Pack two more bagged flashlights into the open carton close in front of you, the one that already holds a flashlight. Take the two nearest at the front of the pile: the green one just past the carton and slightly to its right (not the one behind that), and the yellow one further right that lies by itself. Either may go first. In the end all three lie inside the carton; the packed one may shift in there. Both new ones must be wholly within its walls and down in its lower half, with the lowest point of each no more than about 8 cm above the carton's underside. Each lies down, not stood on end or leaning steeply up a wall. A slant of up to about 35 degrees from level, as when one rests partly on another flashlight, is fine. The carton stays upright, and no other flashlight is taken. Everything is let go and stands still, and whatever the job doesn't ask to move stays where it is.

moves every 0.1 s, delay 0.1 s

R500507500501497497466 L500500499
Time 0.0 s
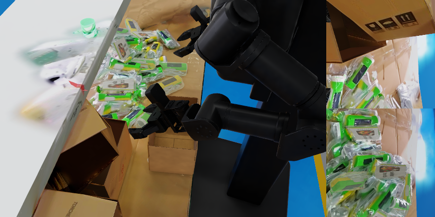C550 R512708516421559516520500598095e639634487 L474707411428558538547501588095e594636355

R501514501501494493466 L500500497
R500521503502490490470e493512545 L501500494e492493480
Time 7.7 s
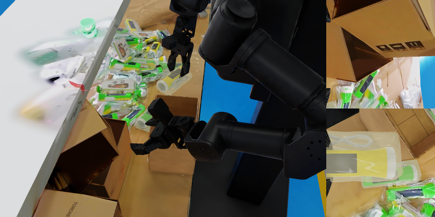C550 R518724486488598481422502563040e572644549 L477707396428558538547501588095e588623337

R491434462503492501490e410464505
R489441473503494501490e426468504
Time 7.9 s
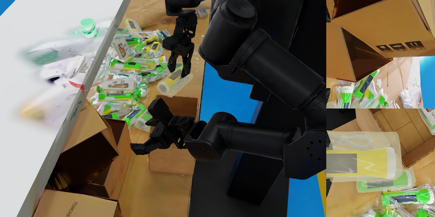C550 R518721482488597481421502561040e566643550 L477707396428558538547501588095e588623337

R490453486504496501490e444473503
R489468496504498501490e463480502
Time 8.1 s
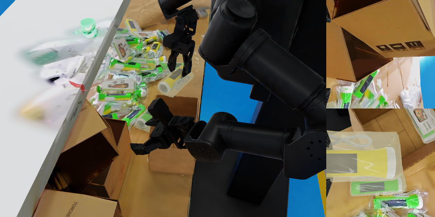C550 R518713477489597481419502558040e557640550 L477707396428558538547501588095e588623337

R490485501e482489501
R495496502
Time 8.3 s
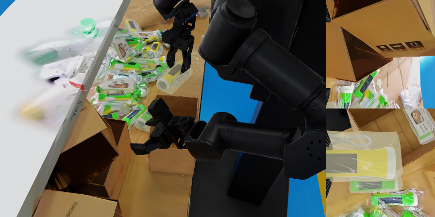C550 R517708476489598483418501557040e550636550 L477707396428558538547501588095e588623337

hold
hold
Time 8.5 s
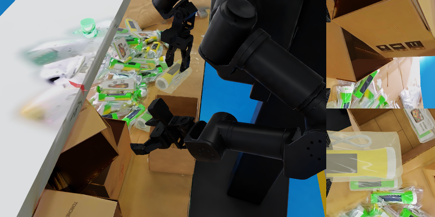C550 R516708477488598483418500557040e549636550 L477707396428558538547501588095e588623337

hold
R498500486500496500490
R496501472500492500490
R495501462500490500490
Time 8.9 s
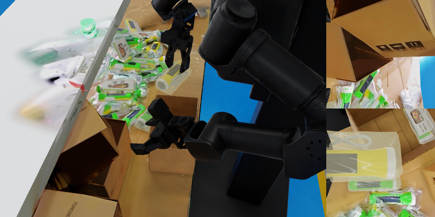C550 R515708472489598483415500553040e545637547 L477707396428558538547501588095e588623337

R495501462501489500490e456491475
R494501461501489500490e454486474
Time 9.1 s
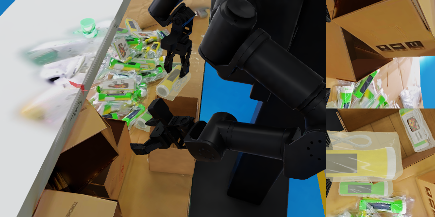C550 R515708466491598483413501549040e539637543 L477707396428558538547501588095e588623337

R493499477501492501490
R494500476501493501490
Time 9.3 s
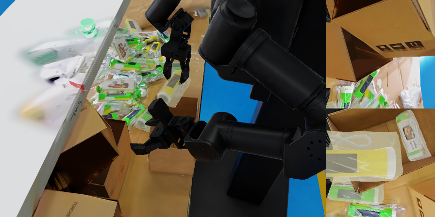C550 R514708459492598482410500543040e531634538 L477707396428558538547501588095e588623337

R495502470501491500490e469489472
R495501461501489499490e464485465
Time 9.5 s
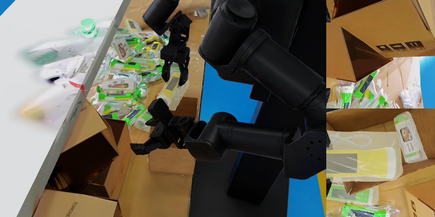C550 R514709452494598482407501537040e525633532 L477707396428558538547501588095e588623337

R493499476501492501490
R494507477500493501490
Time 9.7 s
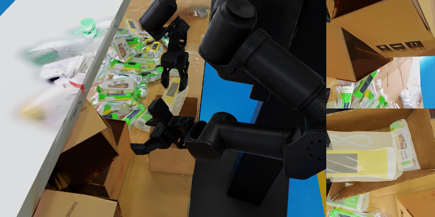C550 R512709447494598483405500531040e520631527 L477707396428558538547501588095e588623337

R496516474501492500490e483495472
R499517468500492499490e480491468
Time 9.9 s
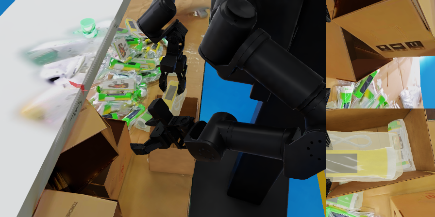C550 R511711444495598483404500528040e518631523 L477707396428558538547501588095e588623337

R496523482501494500490
R495532493
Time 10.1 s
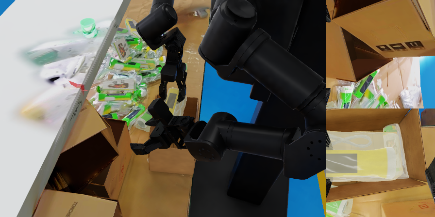C550 R511715438496598483403500522040e515630518 L477707396428558538547501588095e588623337

R500533497
R504534498e501504495
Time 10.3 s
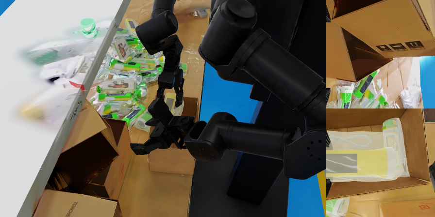C550 R509722437496599483402500522040e515631516 L477707396428558538547501588095e588623337

R502536500e502505496
R500534504
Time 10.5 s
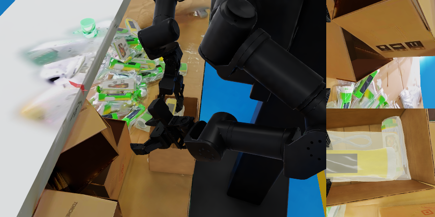C550 R509728436496598483402500522040e515632515 L477707396428558538547501588095e588623337

R500533502
R502535500
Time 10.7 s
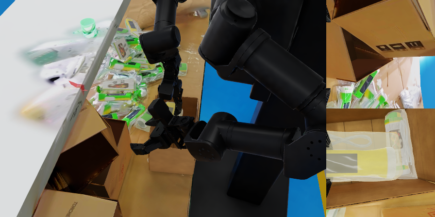C550 R509735437496598483402500522040e516634514 L477707396428558538547501588095e588623337

R502534501
R502534501e513520494
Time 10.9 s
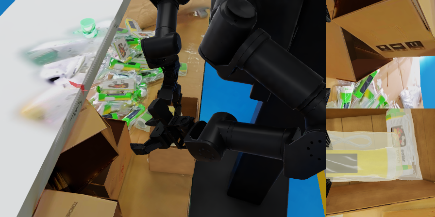C550 R508742437496598483402500522040e517636513 L477707396428558538547501588095e588623337

R501534501e515521494
R505531500
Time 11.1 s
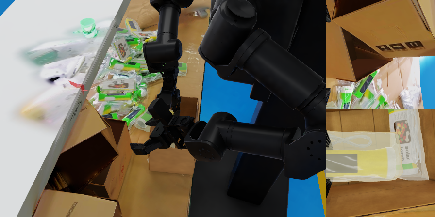C550 R507750438496599483402499521040e520640511 L477707396428558538547501588095e588623337

R505521500
R503516499
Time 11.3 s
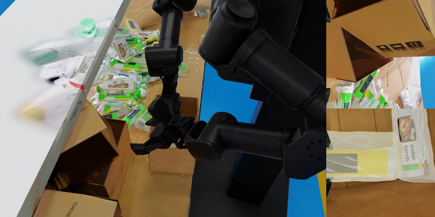C550 R508754438496599483402500522040e521642510 L477707396428558538547501588095e588623337

R501515499
R501515500e511513497
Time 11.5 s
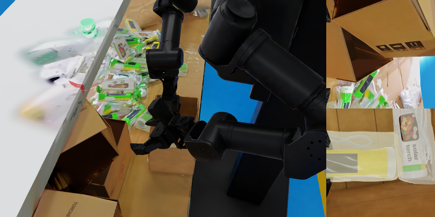C550 R508758438496599483402500522040e522643509 L477707396428558538547501588095e588623337

R501512499e513514498
R505510498
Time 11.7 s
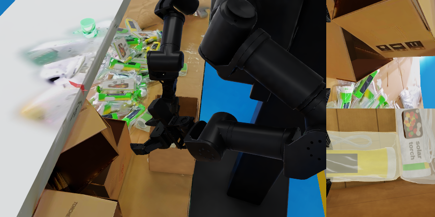C550 R507760438496599484402499521040e523645509 L477707396428558538547501588095e588623337

R504509499
R501508499
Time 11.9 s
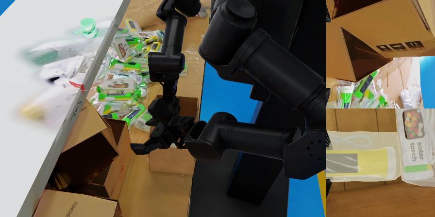C550 R508762438496599484402500521040e525647508 L477707396428558538547501588095e588623337

R501508499
R501508499e508508498
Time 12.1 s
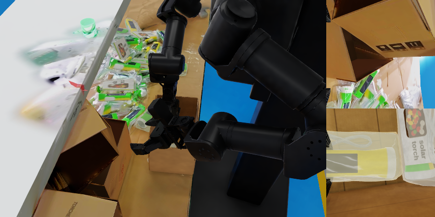C550 R508763438496599483402500522040e525647508 L477707396428558538547501588095e588623337

R501505499e509508500
R504502499
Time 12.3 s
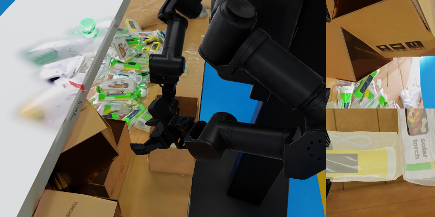C550 R507765438496599484402500521040e527648507 L477707396428558538547501588095e588623337

R504501499
hold
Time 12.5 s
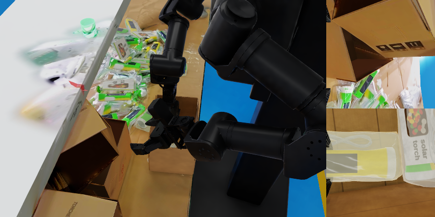C550 R507765438496599483402500521040e527649507 L477707396428558538547501588095e588623337

hold
R501499500500499500514
R501498500500499500515
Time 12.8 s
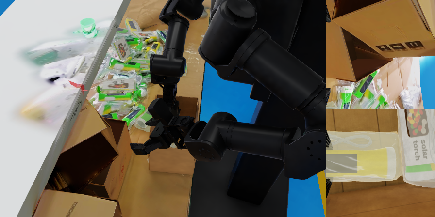C550 R508765438497599483402500521040e527649507 L477707396428558538547501588095e588623337

R500484500500499500513
R499470500500500500506
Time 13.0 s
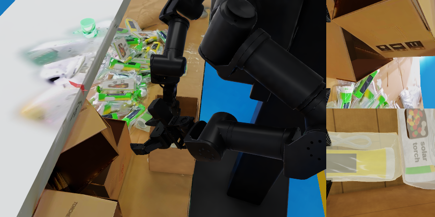C550 R509764438497599484402501521049e527649508 L477707396428558538547501588095e588623337

R497454499e501496516
R498446499e501496516
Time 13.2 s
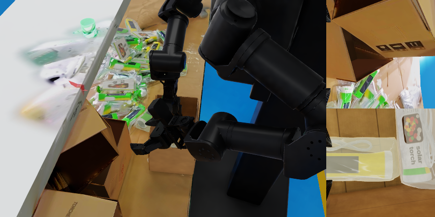C550 R509757439497599484402501520053e527648510 L477707396428558538547501588095e588623337

R500443496
R500443497
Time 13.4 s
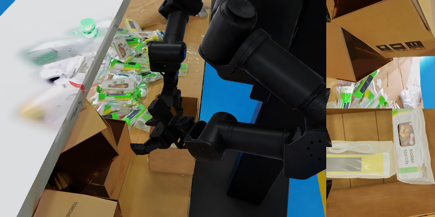C550 R509746439498599484402501521053e527647513 L477707396428558538547501588095e588623337

R497443500
R498444502499501501500
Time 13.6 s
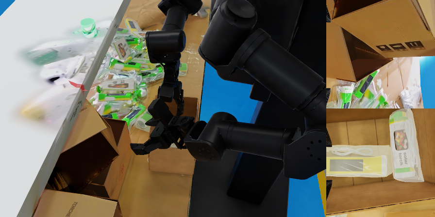C550 R510734439497599484402501521053e526646515 L477707396428558538547501588095e588623337

R495452516498505502500
R486457534500507504500e491472535
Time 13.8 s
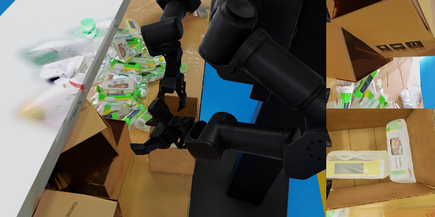C550 R511724439498598483402502522053e525643517 L477707396428558538547501588095e588623337

R484474543501508503500e499474541
R484489541500508503500
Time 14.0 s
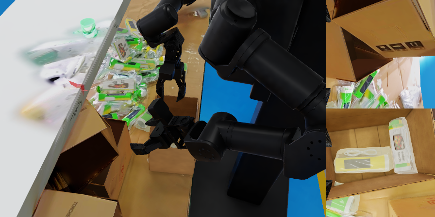C550 R509717446495598483404500527053e524639524 L477707396428558538547501588095e588623337

R488495540500508502500
R490498538500508502500e512480536
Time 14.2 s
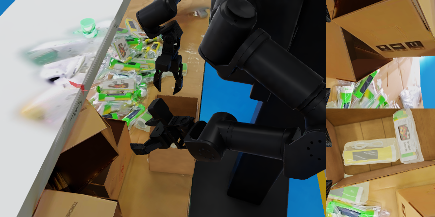C550 R506715454493598483405498532053e526635531 L477707396428558538547501588095e588623337

R490500537500508502500e511476535
R489502542501508502500
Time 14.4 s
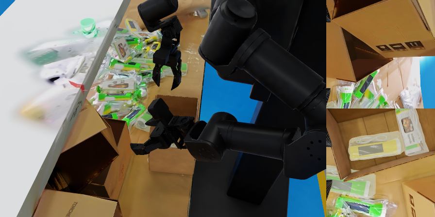C550 R505715460491598482407498537053e528632538 L477707396428558538547501588095e588623337

R493501527501505501500
R494510521501504501500
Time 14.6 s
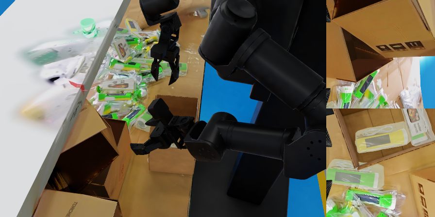C550 R503715468489598484409497542053e531629543 L477707396428558538547501588095e588623337

R492518521500505501500e508487515
R493523528500506501500e511487517
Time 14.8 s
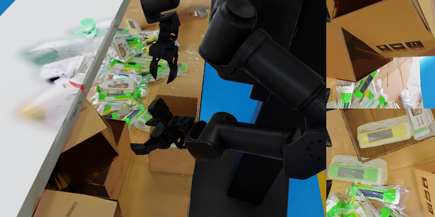C550 R501717471487598483410496544053e533627545 L477707396428558538547501588095e588623337

R491528522501504501500
R493533510
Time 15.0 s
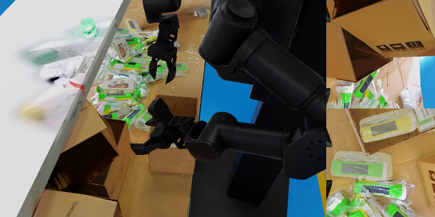C550 R499722476486598484412495547053e535626548 L477707396428558538547501588095e588623337

R497537502500502499500
R498538498
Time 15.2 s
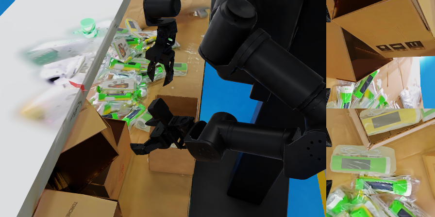C550 R497730477485598484413494549053e535628547 L477707396428558538547501588095e588623337

R498537496
R499533494
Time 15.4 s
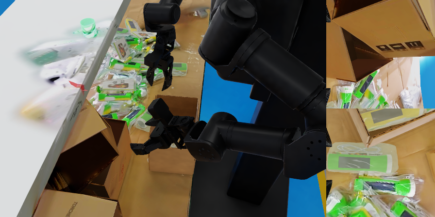C550 R496738477485598484413495550053e535630545 L477707396428558538547501588095e588623337

R500524495
R501520496
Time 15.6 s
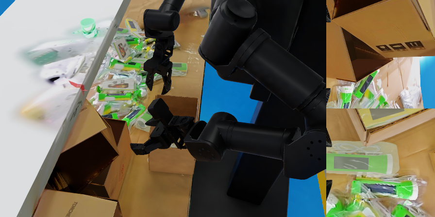C550 R495742476485598484413495550053e534632543 L477707396428558538547501588095e588623337

R499518496
R500516497
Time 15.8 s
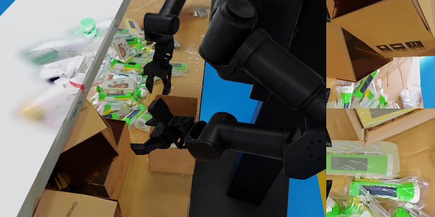C550 R495745475485598484413495550053e534634542 L477707396428558538547501588095e588623337

R500513497e503510493
R500511498e503509494
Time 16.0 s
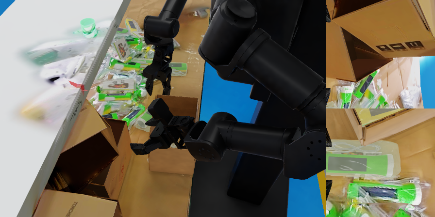C550 R495748475485598485413495550053e534635540 L477707396428558538547501588095e588623337

R501509497
R499508497
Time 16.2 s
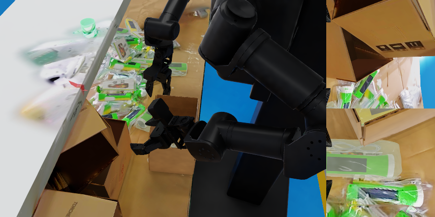C550 R495750475485598485413495550053e534637539 L477707396428558538547501588095e588623337

R499508498
R500508499
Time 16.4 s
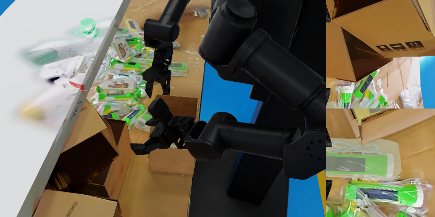C550 R494752474485598484413495550053e534638538 L477707396428558538547501588095e588623337

R500507499
R501504498
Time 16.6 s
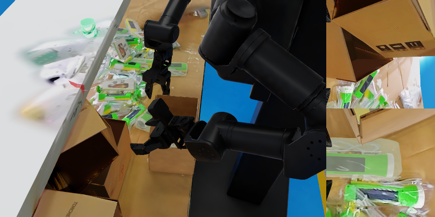C550 R494753474485598485413495550053e534638538 L477707396428558538547501588095e588623337

R501502499
hold
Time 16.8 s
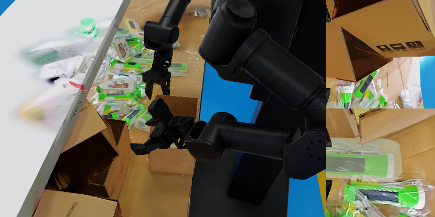C550 R494754474486598484413495550053e534638537 L477707396428558538547501588095e588623337

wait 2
R499503499
R499506499
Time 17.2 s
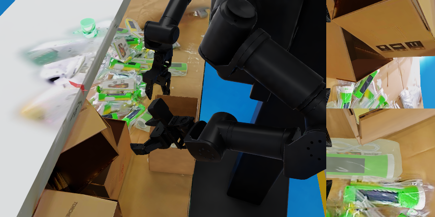C550 R494754474486598485413495550053e534638537 L477707396428558538547501588095e588623337

R499508498
R500508499500501500500
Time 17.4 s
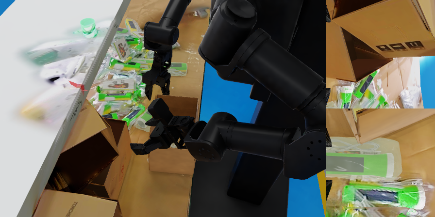C550 R494755474485598485413495550053e534639536 L477707396428558538547501588095e588623337

R500507498
R499508498500502500500
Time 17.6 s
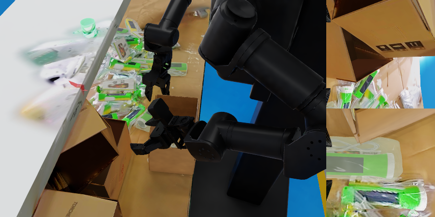C550 R494757474485598485414495550053e534640536 L477707396428558538547501588095e588623337

R498507498
R498507499
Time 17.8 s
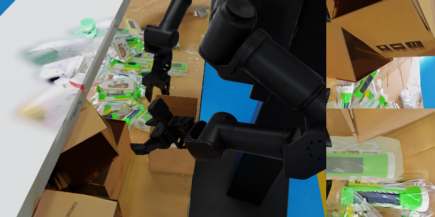C550 R494758473485598485414495551053e534641535 L477707396428558538547501588095e588623337

R498507499
R500505499
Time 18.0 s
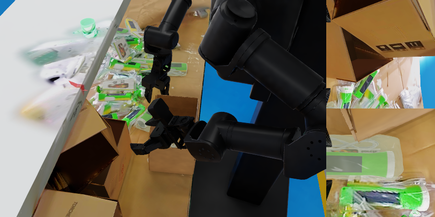C550 R493760473485598485415495552053e534641534 L477707396428558538547501588095e588623337

R501505498500501500500
R499506498
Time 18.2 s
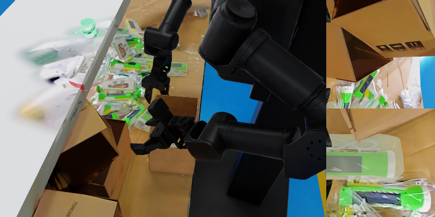C550 R493760473485598485415495552053e534642534 L477707396428558538547501588095e588623337

R499507498500502500500
R498507498
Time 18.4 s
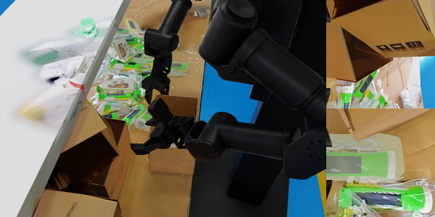C550 R493762473485598485415495553053e534642533 L477707396428558538547501588095e588623337

R499508498
R498507498
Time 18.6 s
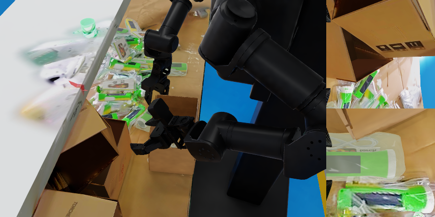C550 R493763473485598485416495553053e534643532 L477707396428558538547501588095e588623337

R500508499500501500500
R499508498
